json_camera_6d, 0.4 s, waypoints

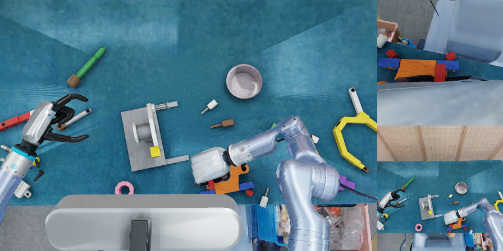R 64 164 1069, 16 68 71, -97 25 -2, 14, tips -14 96 109, -32 105 138, -35 76 91, -47 74 74, -61 70 60. L -254 -17 897, 98 0 17, 1 -99 -11, 79, tips 14 79 137, 30 142 150, 31 83 91, 43 84 73, 56 79 58. Camera 1152, 0 -16 -99
{"right": {"position": [0.064, 0.164, 1.069], "rotation": [0.188, 0.689, -0.700, -0.969, 0.248, -0.016], "gripper": 0.014, "thumb": [-0.014, 0.096, 0.109], "index": [-0.032, 0.105, 0.138], "middle": [-0.035, 0.076, 0.091], "ring": [-0.047, 0.074, 0.074], "little": [-0.061, 0.070, 0.060]}, "left": {"position": [-0.254, -0.017, 0.897], "rotation": [-0.172, -0.114, 0.978, 0.015, -0.993, -0.113], "gripper": 0.079, "thumb": [0.014, 0.079, 0.137], "index": [0.030, 0.142, 0.150], "middle": [0.031, 0.083, 0.091], "ring": [0.043, 0.084, 0.073], "little": [0.056, 0.079, 0.058]}}

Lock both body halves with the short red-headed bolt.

{"right": {"position": [0.064, 0.166, 1.080], "rotation": [0.192, 0.690, -0.698, -0.967, 0.253, -0.016], "gripper": 0.000, "thumb": [-0.014, 0.096, 0.109], "index": [-0.032, 0.105, 0.138], "middle": [-0.035, 0.076, 0.091], "ring": [-0.047, 0.074, 0.074], "little": [-0.061, 0.070, 0.060]}, "left": {"position": [-0.254, -0.017, 0.897], "rotation": [-0.174, -0.109, 0.979, 0.015, -0.994, -0.108], "gripper": 0.083, "thumb": [0.014, 0.081, 0.136], "index": [0.030, 0.142, 0.150], "middle": [0.031, 0.083, 0.091], "ring": [0.043, 0.084, 0.073], "little": [0.056, 0.079, 0.058]}}
